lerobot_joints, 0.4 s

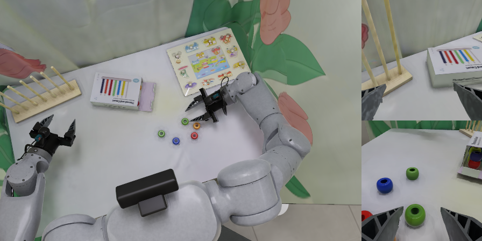R joints -75 -46 58 -59 25 -27 82, 322 -184 45, -5 91 -42, 100 6 0, 41. L joints 119 -38 -95 -110 -40 13 -18, 415 257 147, 77 -45 -46, -50 -87 0, 78. Camera 25 -47 1195, 24 -8 -97, -31 -95 0
{"right_j1.pos": -74.8, "right_j2.pos": -46.2, "right_j3.pos": 57.7, "right_j4.pos": -59.1, "right_j5.pos": 25.1, "right_j6.pos": -27.3, "right_j7.pos": 81.6, "right_grip.pos": 52, "left_j1.pos": 119.5, "left_j2.pos": -37.7, "left_j3.pos": -95.2, "left_j4.pos": -109.5, "left_j5.pos": -40.2, "left_j6.pos": 13.4, "left_j7.pos": -17.9, "left_grip.pos": 100}

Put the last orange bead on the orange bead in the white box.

{"right_j1.pos": -62.5, "right_j2.pos": -42.6, "right_j3.pos": 36.5, "right_j4.pos": -50.0, "right_j5.pos": 38.7, "right_j6.pos": -39.0, "right_j7.pos": 89.4, "right_grip.pos": 53, "left_j1.pos": 119.5, "left_j2.pos": -37.7, "left_j3.pos": -95.2, "left_j4.pos": -109.5, "left_j5.pos": -40.2, "left_j6.pos": 13.4, "left_j7.pos": -17.9, "left_grip.pos": 100}
